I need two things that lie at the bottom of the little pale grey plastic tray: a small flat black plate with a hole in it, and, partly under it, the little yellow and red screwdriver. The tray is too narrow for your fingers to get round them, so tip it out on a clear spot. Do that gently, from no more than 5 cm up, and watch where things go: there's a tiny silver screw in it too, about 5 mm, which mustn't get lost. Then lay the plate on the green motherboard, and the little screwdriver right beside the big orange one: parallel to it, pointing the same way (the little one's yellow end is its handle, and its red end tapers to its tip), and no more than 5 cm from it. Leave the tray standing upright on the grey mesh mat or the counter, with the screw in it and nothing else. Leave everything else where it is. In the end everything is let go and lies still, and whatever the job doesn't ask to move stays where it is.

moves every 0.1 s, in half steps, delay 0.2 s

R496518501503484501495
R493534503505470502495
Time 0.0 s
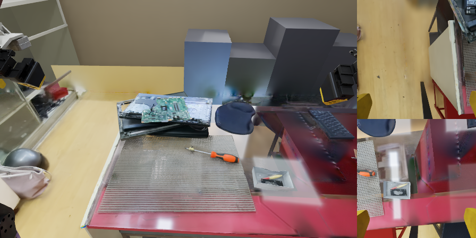C537 R593556339503589545599503488094 L401557358504590543600499492094

R486560503510444505500
R479568508519424505500
R473574514526406507500
R467576521533396509500
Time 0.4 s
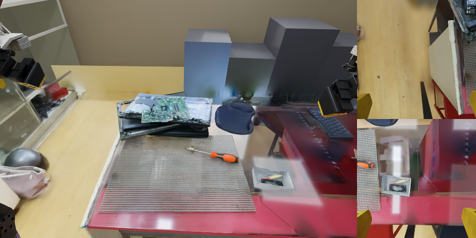C537 R593567337492590542600506504090 L401557358504590543600499492094

R464576524536390510500
R464582523536388510500
R463588521537388512500
R463590514537388514500
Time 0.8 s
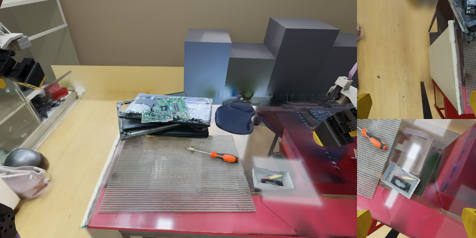C537 R591583338467586540586510550090 L401557358504590543600499492094

R461592511535396514500
R462596506534406517500
R462586502528428517500
R464576501524444519500
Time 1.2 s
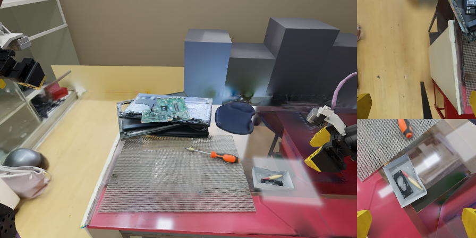C537 R587601340445579526550507586090 L401557358504590543600499492094

R469554503519462516500
R471538503515472516500
R475518501509484514500
R478504498505490513500
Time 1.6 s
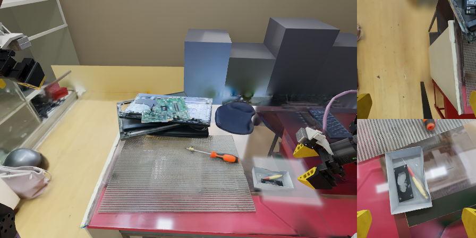C537 R585613340436575518530502596090 L401557358504590543600499492094

R479496495502496512500
R478494493499496513500
R478494493497498514500
R477494492496498512500
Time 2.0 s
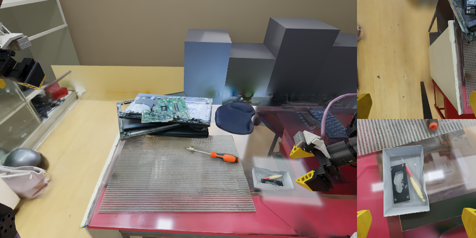C537 R585614341436574519526498596090 L401557358504590543600499492094

R481494490496498512500
R486494491495500508500
R490496491494500507500
R495498493
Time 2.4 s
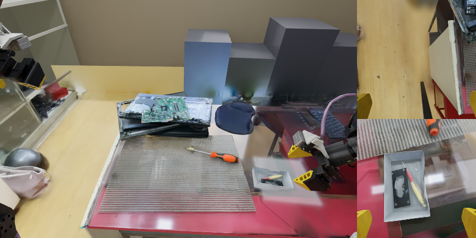C537 R583614341433572518525499597090 L401557358504590543600499492094

R499500496
hold
hold
hold
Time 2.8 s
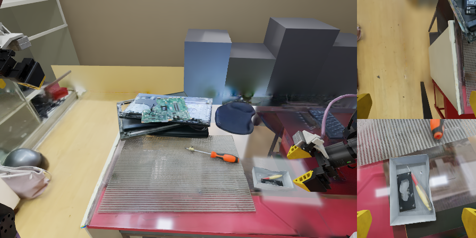C537 R582613340431571517525502597090 L401557358504590543600499492094

hold
R494526500503496501500
R484552498504492505500
R476570499504490505500
R477572502506490504500
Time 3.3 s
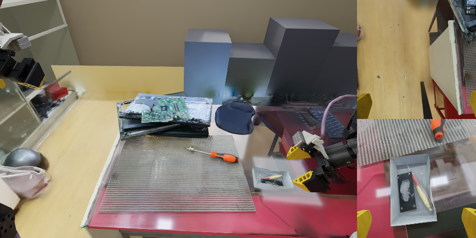C537 R581616339430570515524503597090 L401557358504590543600499492094

R482558513511494500500
R486546520512498498500
R494530517511500496495
R500516517509502496495
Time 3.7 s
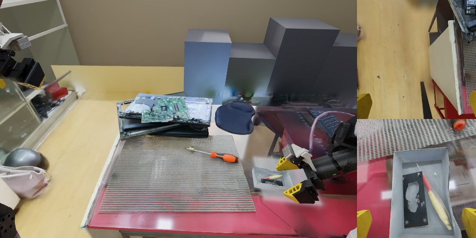C537 R576626338427567511519505598090 L401557358504590543600499492094

R505508513507504497494
R504506509504504499494
R502504506502504499494
R502504506502504499494
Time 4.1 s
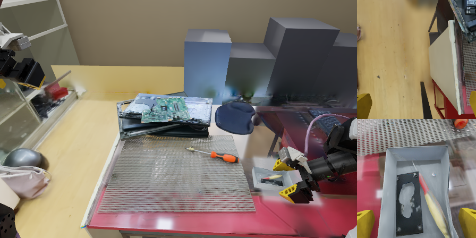C537 R576628339428568513518501598081 L401557358504590543600499492094

R501502504500502500494
R501502504500502500494
R503500503500500500494
R503500501500500500494
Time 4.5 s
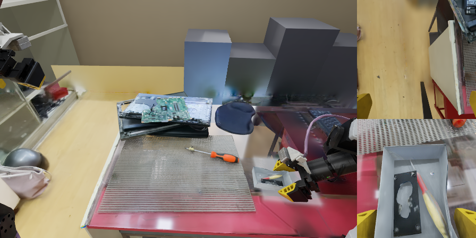C537 R576628340428568514519501598073 L401557358504590543600499492094

R503500501500500500494
R501498502500500500494
R503498501500500500494
R501498502500500500494
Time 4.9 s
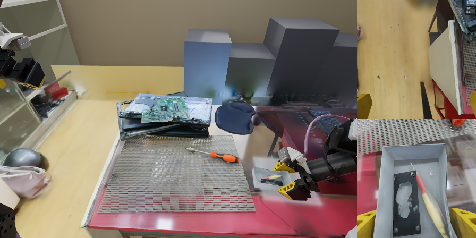C537 R576628340428568514519501598064 L401557358504590543600499492094

R503500501500500500494
R503500501500500500494
R503500501500500500494
R500498500500500500495
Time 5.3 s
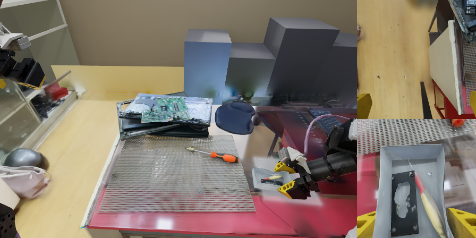C537 R576628340428568514519501598059 L401557358504590543600499492094

R500500500500500500495
R499500498500500500507
hold
hold
hold
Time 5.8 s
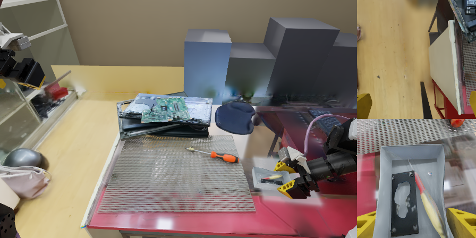C537 R576628340428568514519501598059 L401557358504590543600499492094

R497470499499498498500
R496440501
R478418510502482484500
R460406519504466471500
R440420523501452457500
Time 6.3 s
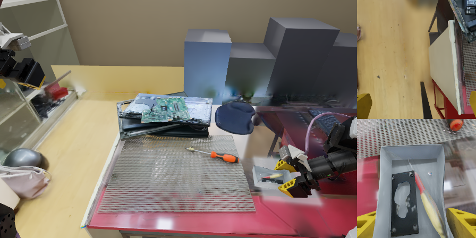C537 R576623341428568513518500598059 L401557358504590543600499492094

R436440518497448452500
R440460510496450446500
R445466508501452442500
R448470509508456437500
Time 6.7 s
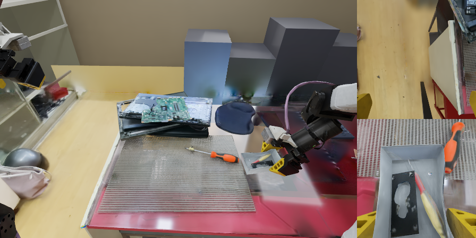C537 R563612348442581497487494599059 L401557358504590543600499492094

R451470512514458437500
R452470514522460436500
R453470518529462435500
R452472520533462436500
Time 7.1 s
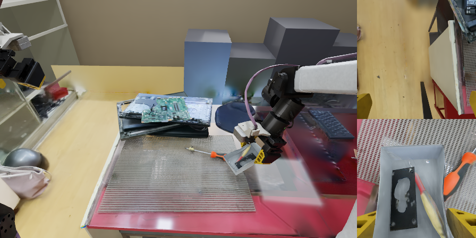C537 R550608350468594490459496591059 L401557358504590543600499492094

R452470525538464436500
R457472527542466437500
R463478527543468439500
R481488522545472440500
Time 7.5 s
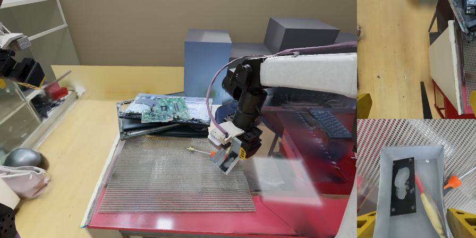C537 R537603351496600501436497577059 L401557358504590543600499492094

R493492522549476445500
R507494519555478449500
R514496514559480454500
R515484516562484461500
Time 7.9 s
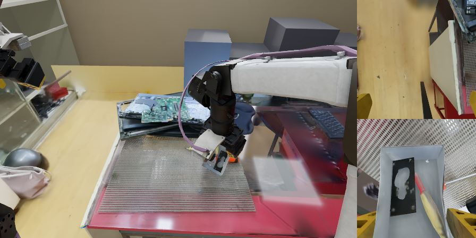C537 R531605349520596518423504564059 L401557358504590543600499492094

R507472523565486469500
R500470528563492476500
R497474525559496480500
R495474521555500481500
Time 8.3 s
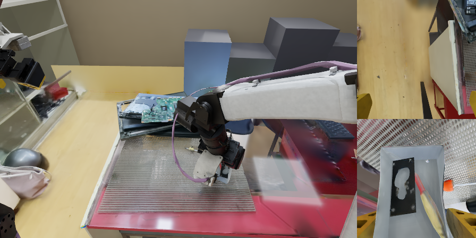C537 R533608346534586538417508556059 L401557358504590543600499492094

R494474517553502482500
R492478514553502482500
R495484510550502481500
R497492510547504482500
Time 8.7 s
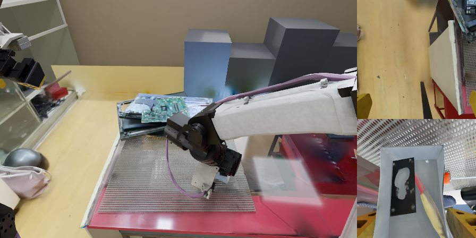C537 R531608345540574553416506554059 L401557358504590543600499492094

R499494509545504483500
R501496513538504488500
R501498515531502490500
R502492516526502494500
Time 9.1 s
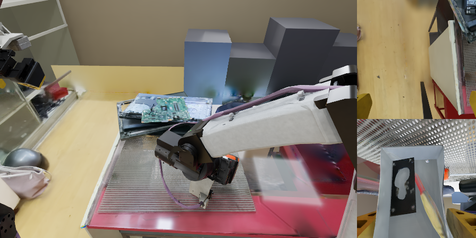C537 R530611343546564562417506555059 L401557358504590543600499492094

R502486516522500496500
R501486513518500497500
R501486513516500496500
R502486510516500496500
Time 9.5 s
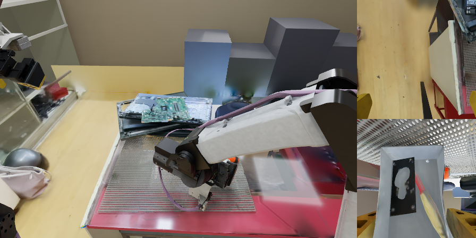C537 R530612344547561564417504556059 L401557358504590543600499492094

R502486510516500496500
R502488510513498495500
R501490508511498496500
R500492506507500497500
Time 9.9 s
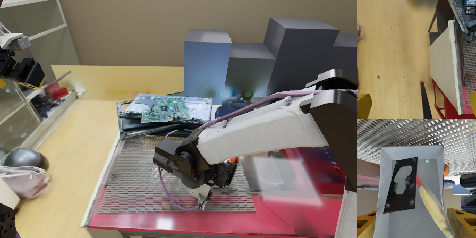C537 R530611345547558566418502557059 L401557358504590543600499492094

R499494503
hold
hold
hold
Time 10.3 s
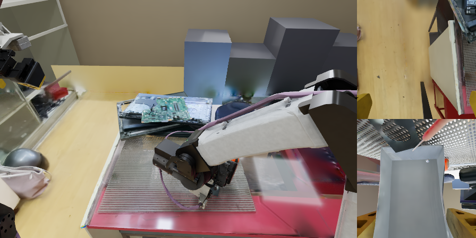C537 R530610345548555569417501556059 L401557358504590543600499492094

hold
R506494510494500502500
R514488520491500505500
R518484531488500509500
R521478537487498511500
R517474534484500519500
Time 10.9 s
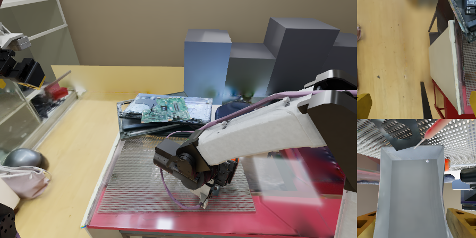C537 R532610347549556567418504557059 L401557358504590543600499492094

R513472529483502524500
R519474521473512536500
R528476513465522543500
R539478502456532553500
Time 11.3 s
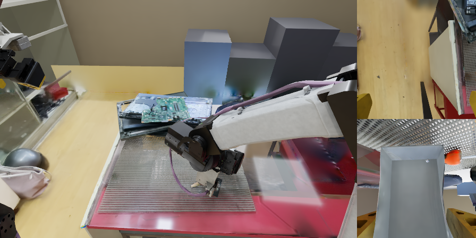C537 R536607352548563561420502561059 L401557358504590543600499492094

R544480492451536557500
R545482483447540563500
R543482477446540566500
R539488472450542571500
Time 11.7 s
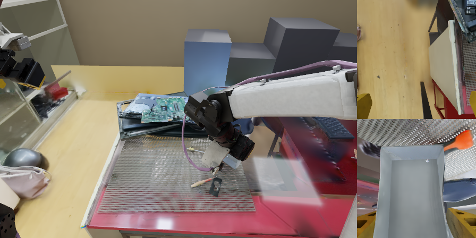C537 R546604356541583537435498576059 L401557358504590543600499492094

R536496465453542574500
R532512456464542578500
R528518455474542583500
R524520457485542585500
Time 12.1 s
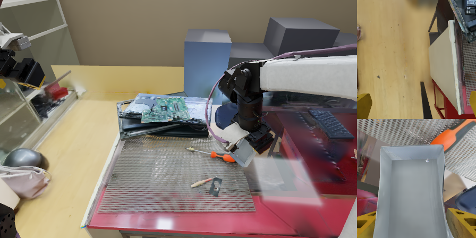C537 R557604355520597511457499590059 L401557358504590543600499492094

R518516463493542588500
R514512475502544589500
R513510484507542590500
R513508489510542588500
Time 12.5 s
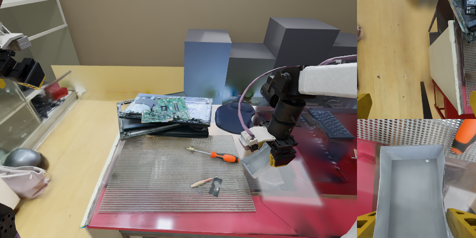C537 R568610347488599499485499599059 L401557358504590543600499492094

R515504494515542589500
R512500498515540584500
R511500500516536580500
R503508503516528569500
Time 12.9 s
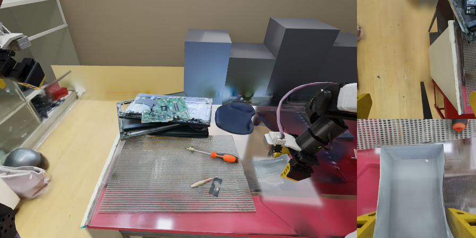C537 R577615342455589507515500599059 L401557358504590543600499492094

R497514503516522558500
R488518509516514543500
R486524514518508531500
R485524517517504523500
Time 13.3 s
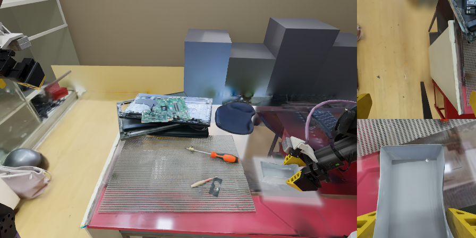C537 R581621339436576514528506596059 L401557358504590543600499492094

R489524515517504517500
R491516514517504515500
R491512514516504513500
R494506511513504512500
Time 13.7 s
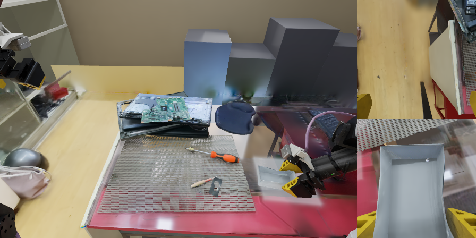C537 R579627340433573516528505596059 L401557358504590543600499492094

R493502509511504511500
R494500507508504510533
R495500504506504510533
R494498502506504510519
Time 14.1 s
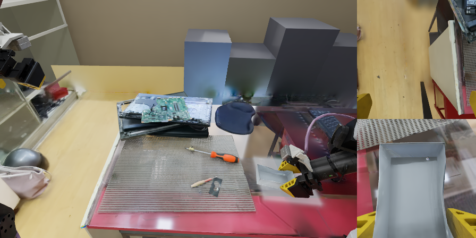C537 R579628341432571518529503596072 L401557358504590543600499492094

R494494502506504510500
R493492503505504509500
R494492502505502507500
R494492502504500505500
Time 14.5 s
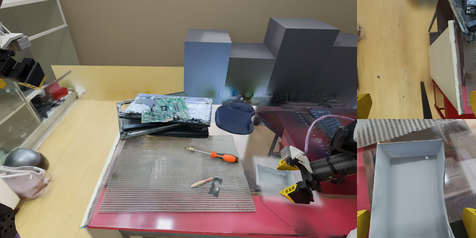C537 R579629341431570520530502595091 L401557358504590543600499492094

R497494503
R499496503
hold
hold
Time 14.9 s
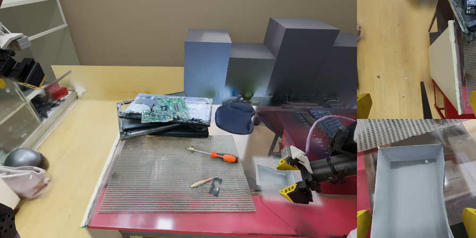C537 R579628341430568521530502595091 L401557358504590543600499492094

hold
R500470500
R500442500
R487410501489516487500
R474388504478530472500
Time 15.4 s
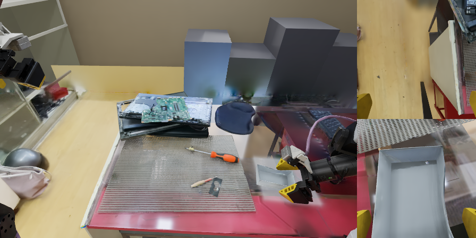C537 R578627341429568520530503595091 L401557358504590543600499492094

R463416499468542461500
R458460490456550459500
R471502485450560459500
R481518490450564455500
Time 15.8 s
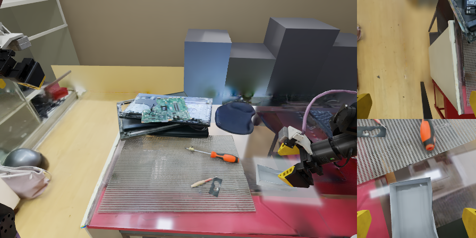C537 R572610342442578524540501592091 L401557358504590543600499492094

R487510499458566452495
R487500505464568450495
R489492511469570448494
R489484515473570446494
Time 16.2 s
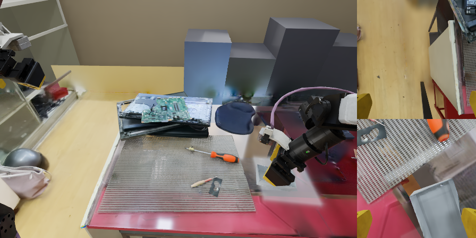C537 R564613338463592511561515578087 L401557358504590543600499492094

R482488515476574454494
R478494509477580462494
R474496504480582465494
R470492505483584468494
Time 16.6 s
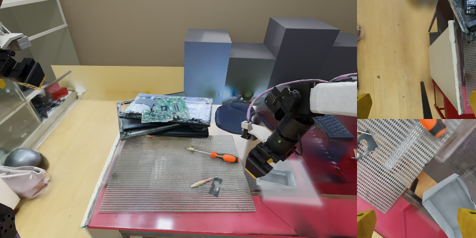C537 R557612339484599504582511557078 L401557358504590543600499492094

R465490509490584474494
R461492511497586480494
R459492509501586485494
R455492511503586486494
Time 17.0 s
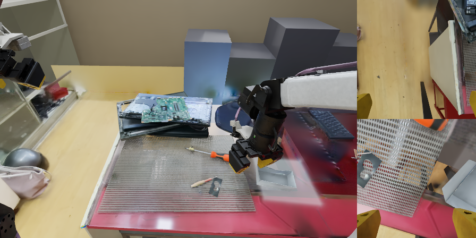C537 R549612338494600496597506523069 L401557358504590543600499492094

R437494514506606487494
R420496514506628487494
R416500515508638488494
R422502515508640488494
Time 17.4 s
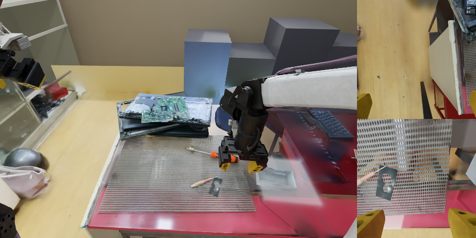C537 R538612337496600494598502480061 L401557358504590543600499492094

R436502518509630490494
R441502520509620490494
R448516520512598491494
R449528517512580491494
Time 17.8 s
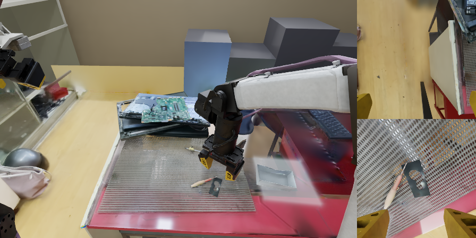C537 R526614336498600494570497428052 L401557358504590543600499492094

R460536518512554493494
R466536524513534495494
R478520528516520496494
R488508524513512495494
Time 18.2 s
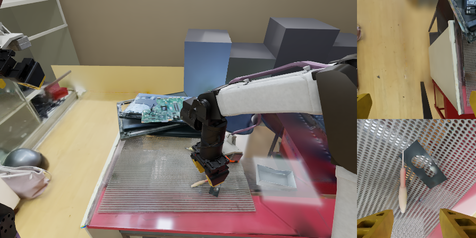C537 R519619335499600493546494411043 L401557358504590543600499492094

R493502522513508495494
R495500519513504495494
R496500519513504495494
R496500519512502493494
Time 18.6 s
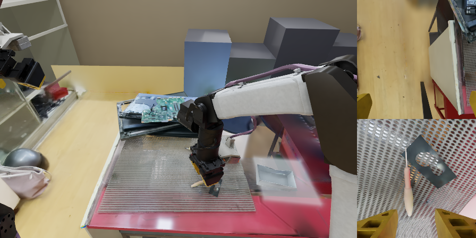C537 R518620336498600494542495409034 L401557358504590543600499492094

R498500516510502494494
R501498513509502495495
R500496511506502498500
R501496508
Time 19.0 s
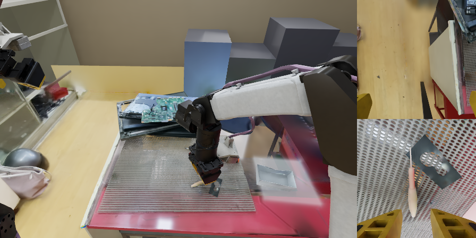C537 R518621337500600498541498409026 L401557358504590543600499492094

R500496504
hold
hold
hold
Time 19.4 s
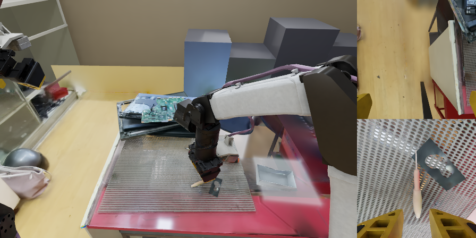C537 R518620339501600500540499409026 L401557358504590543600499492094

R501516497
R501532497
R502542495
R505550492
R505546492
R503542492
